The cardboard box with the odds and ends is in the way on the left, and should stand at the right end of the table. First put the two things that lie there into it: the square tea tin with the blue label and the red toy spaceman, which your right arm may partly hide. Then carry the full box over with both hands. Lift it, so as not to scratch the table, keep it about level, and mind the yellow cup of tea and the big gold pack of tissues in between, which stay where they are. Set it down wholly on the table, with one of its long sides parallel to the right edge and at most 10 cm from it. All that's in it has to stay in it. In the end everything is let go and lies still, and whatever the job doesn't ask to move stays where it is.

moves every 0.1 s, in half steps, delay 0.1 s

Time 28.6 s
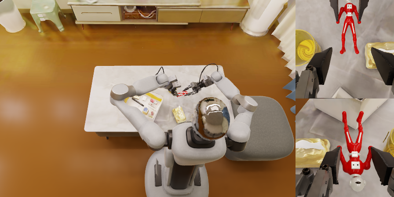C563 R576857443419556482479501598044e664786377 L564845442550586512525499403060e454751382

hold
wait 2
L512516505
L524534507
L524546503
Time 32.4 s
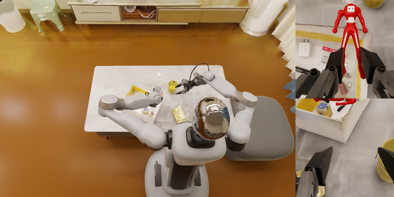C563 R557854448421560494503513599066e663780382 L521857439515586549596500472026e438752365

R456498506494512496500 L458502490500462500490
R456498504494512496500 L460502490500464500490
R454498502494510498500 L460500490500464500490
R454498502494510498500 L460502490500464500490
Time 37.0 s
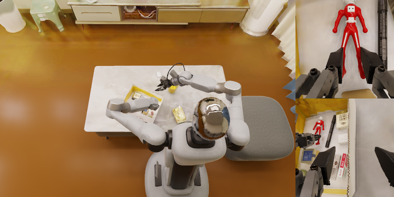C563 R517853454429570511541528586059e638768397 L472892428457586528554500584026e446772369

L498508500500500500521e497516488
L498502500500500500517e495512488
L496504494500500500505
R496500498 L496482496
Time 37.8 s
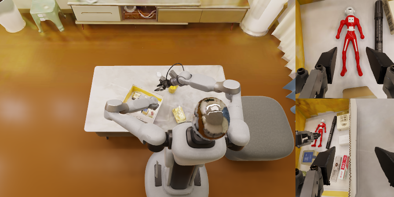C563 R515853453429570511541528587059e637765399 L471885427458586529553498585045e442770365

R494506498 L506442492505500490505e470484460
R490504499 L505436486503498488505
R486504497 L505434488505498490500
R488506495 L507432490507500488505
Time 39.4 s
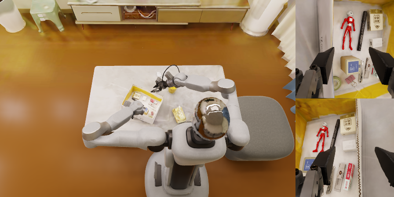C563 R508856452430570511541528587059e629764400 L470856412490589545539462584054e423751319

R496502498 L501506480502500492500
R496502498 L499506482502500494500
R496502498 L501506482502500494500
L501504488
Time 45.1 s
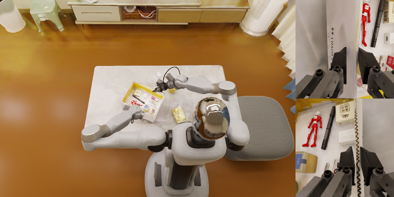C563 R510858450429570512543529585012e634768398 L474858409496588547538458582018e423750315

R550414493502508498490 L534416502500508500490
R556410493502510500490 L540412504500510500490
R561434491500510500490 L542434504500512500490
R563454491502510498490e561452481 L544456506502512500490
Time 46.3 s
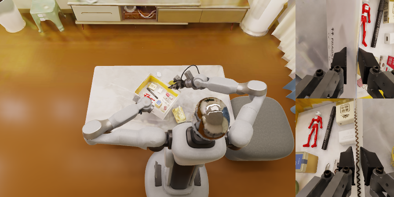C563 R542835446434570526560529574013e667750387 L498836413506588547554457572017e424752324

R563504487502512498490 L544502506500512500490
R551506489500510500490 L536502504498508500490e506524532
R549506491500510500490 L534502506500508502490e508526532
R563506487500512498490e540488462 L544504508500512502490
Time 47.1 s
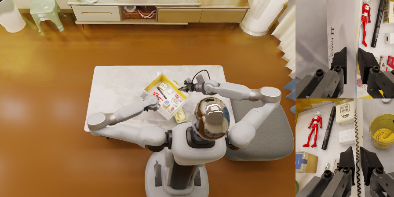C563 R563835442438570536571529564013e682748374 L514836416513588546565457563017e427758339

R547504488500510498490 L532502508500510502490
R563504487500514500490 L546502510500512502490e520530545
R549504489500510500490 L534502506498510500490e514526531
R547504486500510498490 L534504506498510500490
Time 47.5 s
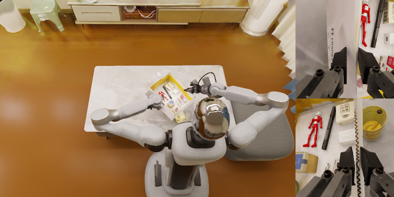C563 R574835440441570541576530558013e689747365 L523836418517588545570457558017e430761347

R561504487502512498490 L546502510500512502490
R545504488500510498490 L534502508500508502490
R545504488500510498490 L534502508498510500490
R561502485500512500490 L548502511500514500490
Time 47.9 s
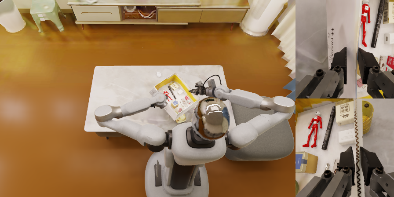C563 R583835438445570545580529553012e694747357 L531836420520588543574457553017e434764354

R545504488500510500490e520508455 L534502508500508500490
R545504488500510498490e518510455 L534502510500508502490
R561502485500514498490 L547502513500514502490
R545502488500510500490 L534502510500510502490
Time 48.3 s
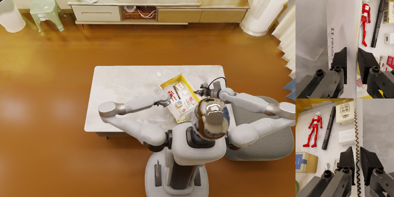C563 R594835436449570549584529546013e699747347 L540836422524588541577457547017e439766361

R543504488500510500490 L534502510500508502490e525516527
R559504485500514498490 L547502513500512502490e534520538
R541504488500510498490 L534504508498510500490
R541504488500508500490 L534502510498510500490
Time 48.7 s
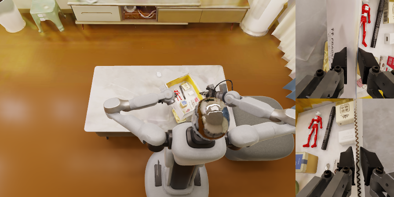C563 R604835434453570553587529539013e702747336 L550836424527588540581457540017e445769369

R559504485500512500490 L551502513500512500490
R571504482500516498490 L561502515500514500490
R569504480500516498490 L561502517500516502490
R569504480500516500490 L561502517500516502490
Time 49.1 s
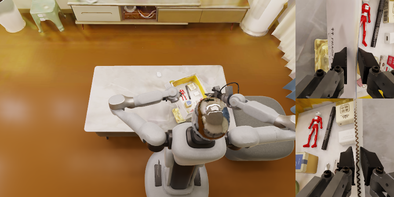C563 R616835431458570558591529531013e704746326 L561836426530588537584457532017e452771376

R567504482500516500490 L561502517500516502490
R567504482500516498490 L561502517500514500490
R567504482500516498490 L563502517500514500490
R567504482500516500490 L563504517500516500490
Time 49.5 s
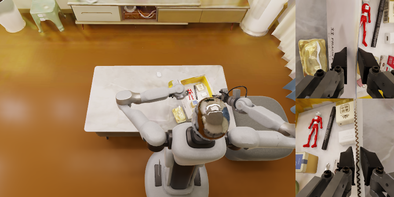C563 R630835428465570562594529520013e704745313 L575836429534588533588457522017e462772384

R567504484500516500490 L565502519500516500490
R565510483500514500490 L563508517500514502490e559518527
R565516485500514500490e495480472 L563514515500512502490e561522523
R563528485498512498490e497480484 L561526513498510500490
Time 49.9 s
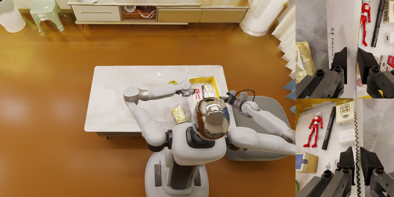C563 R644836425472570566595529510013e703744303 L589837432538588529590458512017e474774390

R561530487498510498490 L561530513500510500490
R557540489498510500490 L555538511500508500490
R553548489498508500490 L552546509500506500490
R547556488 L546554506500504502490
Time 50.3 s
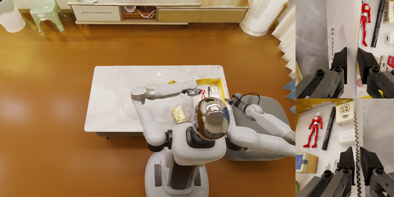C563 R656842423477570568596529503013e703741301 L602843434540588527590457506017e485777394

R543560490500504500490 L542556504500504502490
R540562492 L540560504e542536496
R540562492498504498490 L540560504498504500490e542538492
R538564492 L536562504
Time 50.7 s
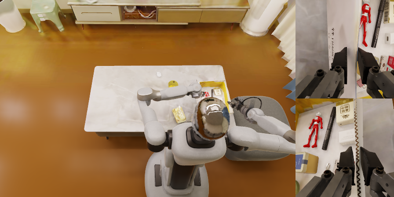C563 R665853422479569569596529500013e704742304 L611854435540588526591458503016e494782394

R532560492 L530556504
R523542491 L520538499
R514536495 L512532503
R510536497498502500490 L508534504500502500490
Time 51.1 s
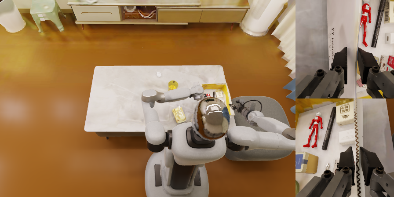C563 R671862422480570569596528499013e704743310 L617863436541588525590457503016e500787393

R506536492 L504532500
R504530494 L502526500
R502526494 L502522500
R502524494 L500520500
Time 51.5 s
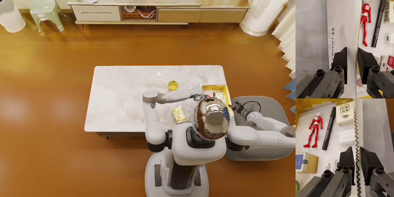C563 R672867422480570569596529499013e704744314 L618868436541588524590457502016e502789392

R500518494 L500512500
R500516494 L500512500
R500518494 L500514500
R500522494 L498518498
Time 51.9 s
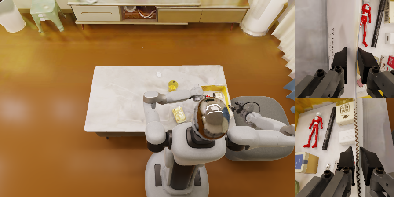C563 R672869422480570569596529498013e704745316 L619871436541588524590457502016e503790392

R500520494 L498514498
R500514494498500500540 L500510498500500502540
R502510494500500500540 L500506500500500502540
R498508494500500500537 L500504496500502500533e500510494
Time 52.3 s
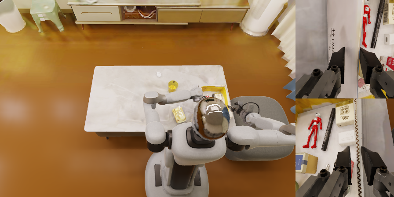C563 R673871422481570569596529498028e704746318 L618873437540588525591458503032e503791391

R492510492498500500518 L504502492500502500513e500510494
R490508493498498500506 L507502486
R488506493 L509500488
R488506493 L509500488
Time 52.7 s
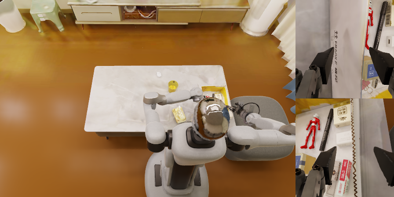C563 R674871422481570569596528498056e704746318 L617873438539588526591459503055e503791391

R490506493 L507500488
R490506493 L507500488
R490506493 L509500488
R492506496 L507500490
R494504498 L507500490
L507500490
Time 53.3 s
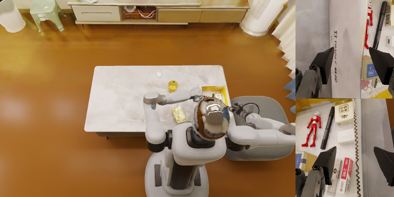C563 R673872421480570569596528498056e704746318 L617873437539588526591459503055e503791391

L507500490
L507500488
L507502490
L506500492
L504500494
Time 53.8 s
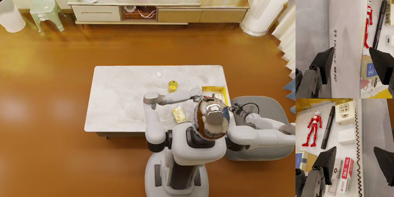C563 R672872421480570569596529499056e704746318 L618873437540588525591458503055e503791391

L504500494
L502500494
L502500494
L504500494
L502502496
L502502496
L502502496
L502500496
L502500494
L502500496
R500476500 L502476496
R500452500 L502452496
R502418508 L506420500
R497402510 L504406500
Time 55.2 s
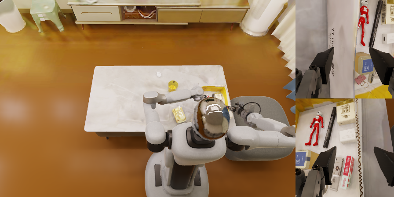C563 R673867420480571567596528498056e704744313 L618867436539589525591459503055e503790392

R497412512 L506416500
R495430512 L504436500e496486506
R498462506 L502468498e496498500
R500482506 L502488498
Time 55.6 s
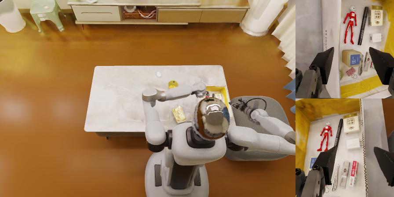C563 R672852420480571568596528498056e703741302 L618853436540588525591458503055e502785394

R502494502
R504496504
R502496504
R502496504
R502496504
R502496504
R502496504
R502496504
R502496502
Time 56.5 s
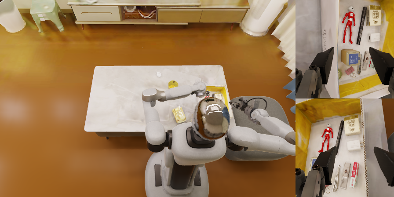C563 R672851421480570568596528499056e703741301 L618852436540588525591458502055e502785394

hold
hold
hold
hold
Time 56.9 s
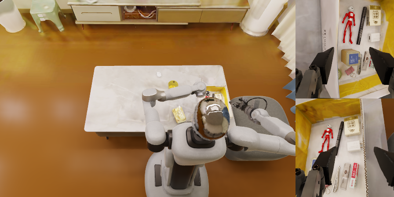C563 R672851421480570569596528499056e703741301 L618852436540588525591458502055e502785394

hold
hold
hold
hold
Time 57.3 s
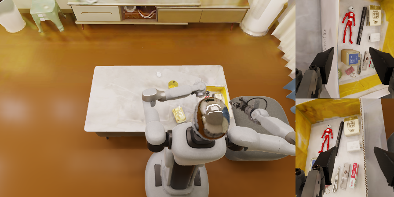C563 R672851421480570569596528498056e703741301 L618852436540588525591458502055e502785394

hold
hold
hold
hold
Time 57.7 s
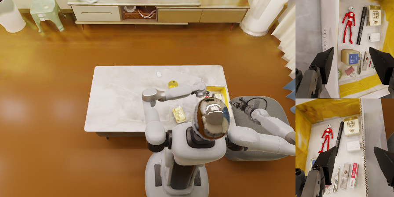C563 R672851421480570569596528498056e703741301 L618852436540588525591458502055e502785394

hold
hold
hold
hold
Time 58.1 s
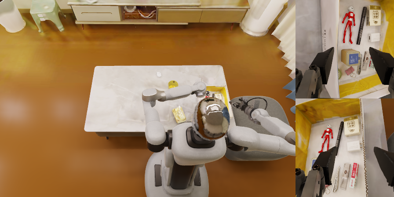C563 R672851421480570569596528498056e703741301 L618852436540588525591458502055e502785394

done
